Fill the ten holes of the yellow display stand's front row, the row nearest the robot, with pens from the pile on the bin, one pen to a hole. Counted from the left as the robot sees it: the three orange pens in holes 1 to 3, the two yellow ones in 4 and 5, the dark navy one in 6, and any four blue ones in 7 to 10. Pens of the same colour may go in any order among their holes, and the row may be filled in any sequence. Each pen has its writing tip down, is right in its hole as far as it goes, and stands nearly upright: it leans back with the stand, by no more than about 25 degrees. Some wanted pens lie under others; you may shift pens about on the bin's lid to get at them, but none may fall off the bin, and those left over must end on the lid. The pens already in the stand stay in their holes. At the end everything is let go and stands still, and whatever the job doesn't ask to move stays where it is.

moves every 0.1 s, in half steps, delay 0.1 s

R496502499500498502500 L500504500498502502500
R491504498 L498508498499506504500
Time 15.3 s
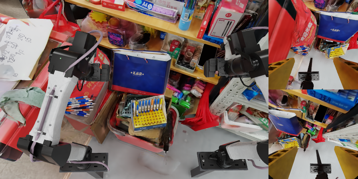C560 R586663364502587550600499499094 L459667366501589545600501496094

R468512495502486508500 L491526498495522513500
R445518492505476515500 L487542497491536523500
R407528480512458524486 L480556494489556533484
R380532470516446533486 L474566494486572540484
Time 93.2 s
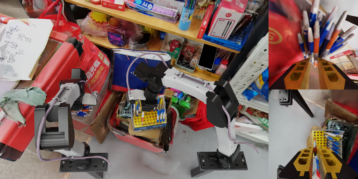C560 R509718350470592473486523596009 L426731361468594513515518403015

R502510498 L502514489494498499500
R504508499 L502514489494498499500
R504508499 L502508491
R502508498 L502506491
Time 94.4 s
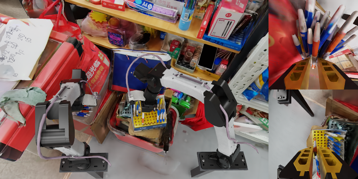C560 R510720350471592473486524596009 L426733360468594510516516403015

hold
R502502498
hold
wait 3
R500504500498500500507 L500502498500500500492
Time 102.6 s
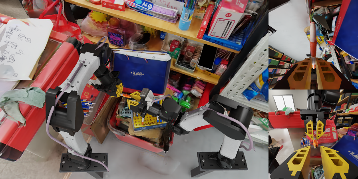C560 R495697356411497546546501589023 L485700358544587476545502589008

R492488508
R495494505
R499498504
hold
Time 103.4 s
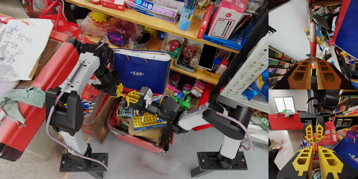C560 R494695357412495547547501588011 L485700358544587476545502589008

R500500500500500500490
R500500500500500500490
L500500500502500500515
L500500500502500500515
L500500500500500500509
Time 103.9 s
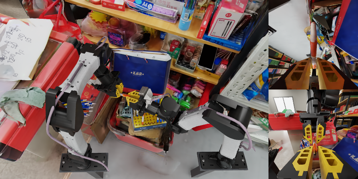C560 R494695357412495547547501588011 L485700358544587476545502589018

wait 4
L500498500
R502500498500500498490 L494492501502502500500
R503500497499500496490 L491486504
R515492484496496480490 L478490503515522501500
R526480472493494467490 L466498506525540503500
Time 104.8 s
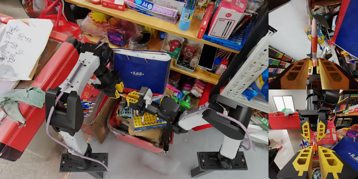C560 R494698357412501547547501588011 L485699358543587475547501588022

R541444456494484454490 L445516502542574505500
R548426448494476444490 L430528499557602506500
R540422450493466442490 L419540494564628510500
R529420457494460444490 L411544489567644514500
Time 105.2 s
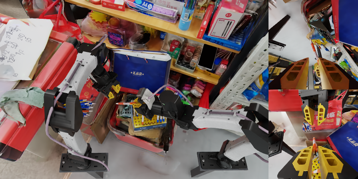C560 R501700350417542537541499591011 L478702359535591478574487566022

R522444468490452445490 L407544488561654517500
R515464474485448444490 L403544489554660523500
R504494489478442446490 L403544489545666527500
R499522496472438447490 L403544489538668530500
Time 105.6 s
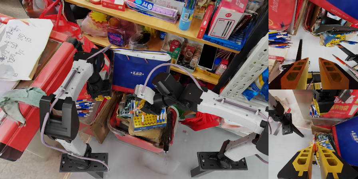C560 R507693344437577512520501598011 L466709358517598488598482494022

R497544507470440458490 L401542487528670535500
R496556509470442468490 L401542487519670539500
R498552509478454484490 L401542487511656541492
R496546509487466497490 L403542489503642540492
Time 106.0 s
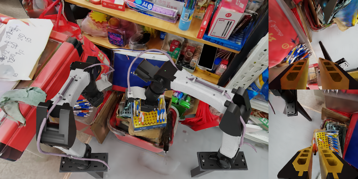C560 R508703345466592482497519598011 L454717357498600499564500423020

R501530506494478508490 L417534488499608533495
R503520505496486509490 L432526489496578526500
R506516501495492507490 L452516488498548517500
R509518496495496505490 L467510491498528511500
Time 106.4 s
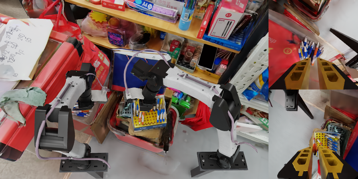C560 R507708347468592477487520597011 L443723357485599504517506402014

R510518492492496502490 L479504490499514506500
R510512490492498502490 L486502491501506504500
R510506492492498502490 L490502490
R510506492492498502490 L490500492
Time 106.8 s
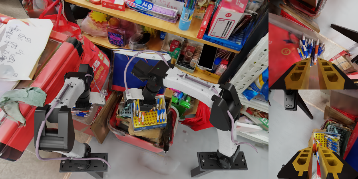C560 R507709347467592477486519597011 L441724357484599504508505400014

R510506492492498502490 L490500492
R508504492494498501490 L490500492
R505500493 L492500494
R501498496 L495500497
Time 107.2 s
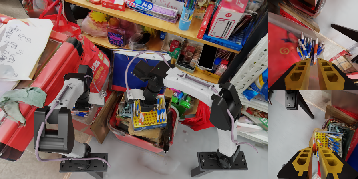C560 R508710346467591474485522596011 L440724356483598505507506400014

R500496498
hold
hold
hold
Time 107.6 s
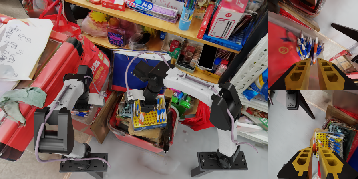C560 R508710346467591473485523596011 L439724356482598505508506400014

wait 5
R502498500500502502490 L505506515507498494500
R504498501501502504490 L509512531514494491500
R505498503502502508490 L513520538517492486500
R503498505505502511490 L517530537516490482500
R500504508504502509490 L515530519509492486500
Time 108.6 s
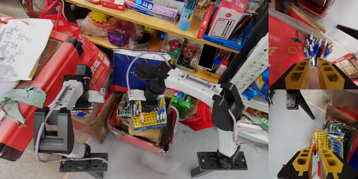C560 R508711346465590474485522596011 L439726362485598516509517402014

R496510511505500505490 L513530503499494488500
R493514514 L511524493494496491500
R493518516506500501490 L509518496494496493500
R495522515 L507516496495496495500
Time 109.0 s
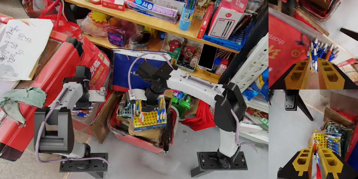C560 R508711348462590477485518597011 L440728364487597520511521403014

R497524513 L508516498495496495500
R500522510 L507516496495496495500
R500522510 L507514496493496495500
R500522508 L507510496495496495500
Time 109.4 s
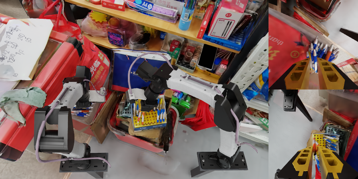C560 R507712348461589478485517597011 L440729364488597519512520403014

R500520508 L506506499
R502522508 L504500501
R502522508501500494490
R501520506
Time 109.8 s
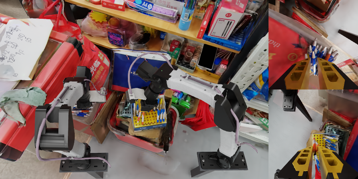C560 R507712349461590479485516597011 L441730364489598517514518403014

R501518504
R499510504
R498502502
R498496500
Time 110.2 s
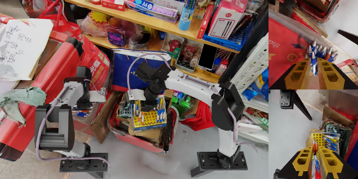C560 R508715349463591479485517597011 L441730364490598517514518403014

R498496500
R498496500 L501498504
R498496500 L501498504
R498496502 L501496504
R498496500 L501496504
R498496500 L501496504
R498496500 L500498502
R498496500
R498496500
R498496500
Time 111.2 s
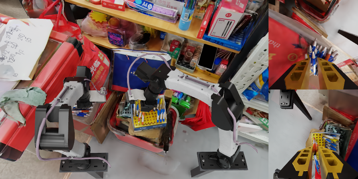C560 R507715349463591479485517597011 L441730364490598517514518403014

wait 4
L501502504
R498500500 L503504505502498502500
R498502500 L506508509502496502500
L509510512502494502500
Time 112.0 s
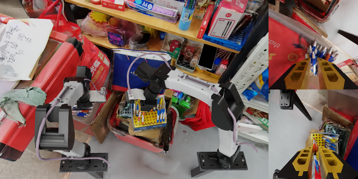C560 R507714350463590479485516598011 L441730364490598517515518403014

R502514500 L506512507500494502500
R502524498497500495490 L503510503
R503534497494500493490 L498510502499496504500
R503540497494500491490 L498516500495498503500
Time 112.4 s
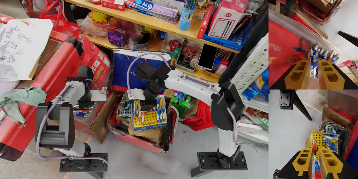C560 R507715350464591479485517597011 L443731365490598517517518403014

R503528497495500495490 L498516498495498503500
R502518498 L498510500
R502510498 L498504502
R502510498 L498504502
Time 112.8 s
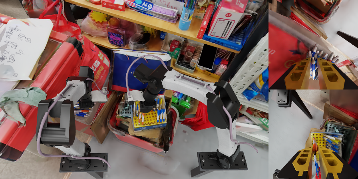C560 R507718350466591477486520597011 L443733364490598514517516403014

R502510498
R502510498
R502510498
R503510497
R505508497
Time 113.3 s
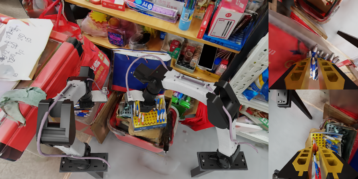C560 R507719350465591477486519597011 L443733365489598515517516403014

R503508497
R503504497
hold
hold
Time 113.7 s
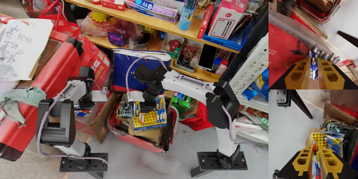C560 R508720349466591476486520597011 L443733365489598515517517403014

hold
hold
R498502500500500500507 L498502498498500500492
R498506500 L500500498498500500492
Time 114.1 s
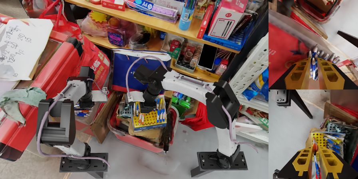C560 R508720349466591476486520597011 L443733365488598515517517403011

R496514499498498498500 L499502494
R495524497495498497500 L499502496
R495530497493498497500 L499502496
R493528497494496499500 L499502496
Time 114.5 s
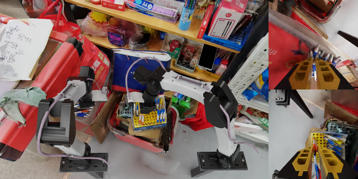C560 R507723349467591474486522597011 L442733365488598515517517403006

R493520497 L500494498502502500506
R494516499 L500486500504502499500
R496506499 L501476504510502500500
R496502501 L502462508516502498500
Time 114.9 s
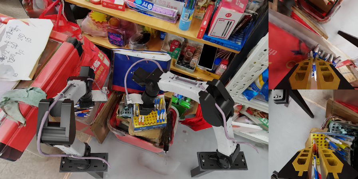C560 R507726349468590472485524596011 L442733365488598515517517403006

L502456508518502498500
L502454508518502498500
R498502500500500500514 L501468506514502499500
R498502500500500500513 L500476502510502500500
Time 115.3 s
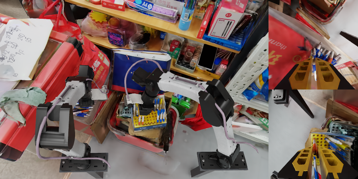C560 R507726349468590472485524596014 L443730366489597520517522404006

R498500500500500500507 L500480500508502500500
L500480502508502500500
L500482502508502498500
L500482500508502498500
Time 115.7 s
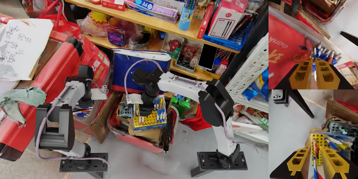C560 R507726349468590472485524596024 L442729367488597521517523404006

L502486500
L502494498
L501502496
L501504496
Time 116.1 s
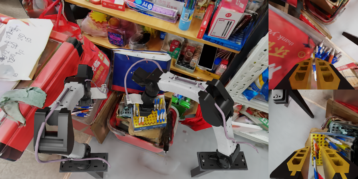C560 R507726349468590472485524596024 L442727367489596525517527405006

L502502498
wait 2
R497490503500500502500
R497480503503500505500
R495464503506500509500 L506498499
R495448503508500510500 L510494498
R493440506514506517500 L522484497
R491432506519510522500 L532476497
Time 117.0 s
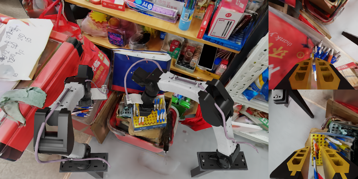C560 R506726349467590472484524596024 L443727366489597524516525405006

R494424501526524533500 L540466503501488496500
R502428498527536539500 L542454515505476493500
R508428492525546546500 L548444522506444480500
R510430490521552549500 L551444519502418471500
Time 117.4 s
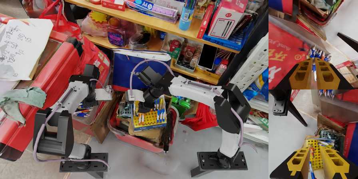C560 R503716353445583492492504600024 L449723363490598520519521404005

R511434487516552552500 L547454518493386461500
R511440487510550555500 L547464518487364452500
R512444489507548558500 L547470518479348451500
R512448491503546561500 L547470516473342453500
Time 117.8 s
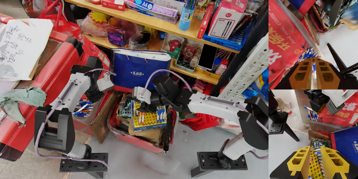C560 R501704353420557519515489598024 L455715364497599512565511425005

R513450493502542563500 L543470519466336458500
R516454496500538564500 L543470519461336462500
R516464498496532556500 L543470519454336467500
R515476501493526549500 L543470519449336473500
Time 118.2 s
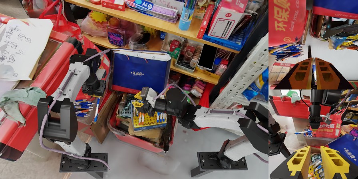C560 R500692352408517536535490593024 L461711364512599498599488492005

R513504503488520529500 L543470519442342480500
R513516503487514513500 L541470517437348485500
R513510501489512507500 L535476519444372490500
R512504499493508504500 L529482518454394494500
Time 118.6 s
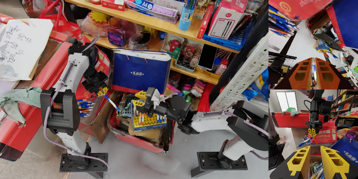C560 R501690352410502543543497590024 L466706364526595484577489563005

R510506498495506503500 L520490516468428495500
R510506498494506501500 L512494516479454497500
R510508498494506501500 L507498515487472497500
R508504498496504501500 L505500515491482498500
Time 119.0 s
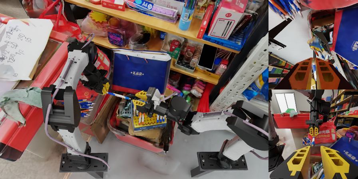C560 R501691352410501544544499590024 L468704364534592481551499586005

R506498499 L503502514494488499500
R504494499 L501502514494490499500
R502492500 L500502510496494499500
R502490498 L499500506
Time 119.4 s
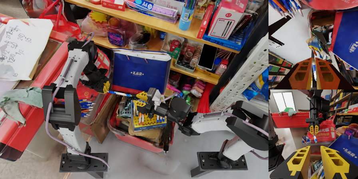C560 R502692352411503545546501589024 L469704365535591480547501588005

R502490498
R502490498
R500492498
R500496498
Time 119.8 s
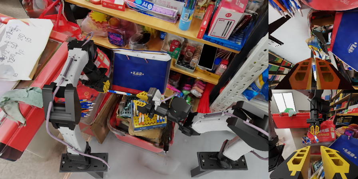C560 R502691352411502546546501589024 L469704366536591480546502589005

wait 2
R497496505
R492496510500496498500
R488496519500494498500
R482492529500492498500
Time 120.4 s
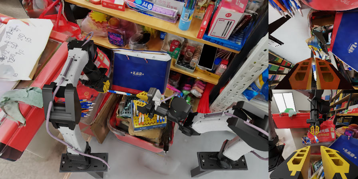C560 R502692352411503545545501589024 L469704366536591480546502589005

R471488533502494500500
R460502534
R456518530499496496500
R458522530
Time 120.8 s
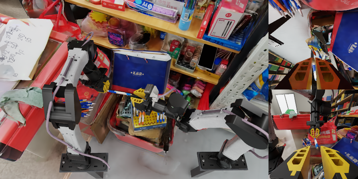C560 R498690355410502543543501590024 L469704366536591480546502589005

R468514524
R480508519
R487504515
R489504515
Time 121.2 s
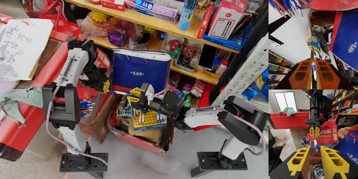C560 R495692357410503543543501590024 L469704366536591480546502589005

R489504515
R489504515
R492504510
R495504507
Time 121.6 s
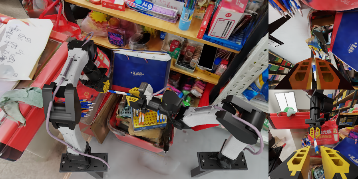C560 R494692357409503542542501591024 L469704366536591480546502589005

R499500506
R501502504
hold
hold
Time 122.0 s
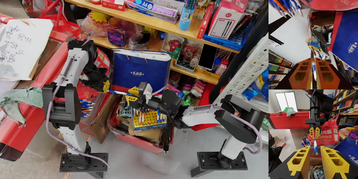C560 R494692358409503542542501591024 L469704366536591480546502589005

hold
R500504502500502498500
R500506502
R500504502
R500504502
R502502502498502498476
R502502502498502498476
R502500502498500498491
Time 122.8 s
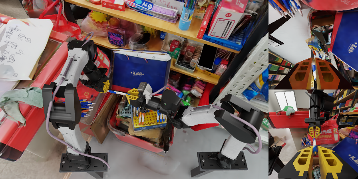C560 R494693358409504542542501591010 L469704366536591480546502589005

R502498500500500500491
R502498500500500500491
L502500500500500500517
L502500500500500500517
